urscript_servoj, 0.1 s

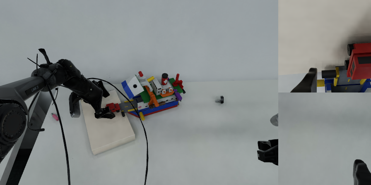R joints 5 51 -28 0 33 -1, 233 -276 173, 62 5 -79, 8 -100 0, 20. L joints -3 123 -91 -33 56 -93, 449 162 83, 14 -44 -88, 96 27 2, 97. Camera 37 36 585, 68 1 -73, -1 -100 -3
servoj([0.0845, 0.8843, -0.4807, 0.0061, 0.5744, -0.0205]) # right
rq_move(205) # right
servoj([-0.0556, 2.1532, -1.5964, -0.5727, 0.9751, -1.6235]) # left
rq_move(7) # left

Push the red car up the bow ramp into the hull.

rq_move(206) # right
servoj([-0.0843, 2.0921, -1.5540, -0.4850, 0.9259, -1.5145]) # left
rq_move(4) # left
